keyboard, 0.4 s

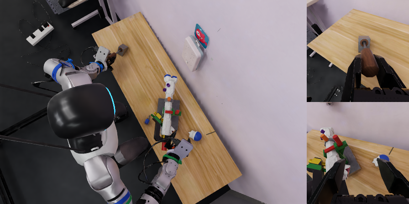R 119 920 111, 38 45 81, 83 21 -51, 60. L -201 997 517, 43 52 74, 86 1 -51, 22. Camera 1067, 0 96 27, 100 0 0

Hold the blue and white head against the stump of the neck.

R> d44 f50 w2 k9 e26 j17 L> d8 r26 s50 e17 l2 x22
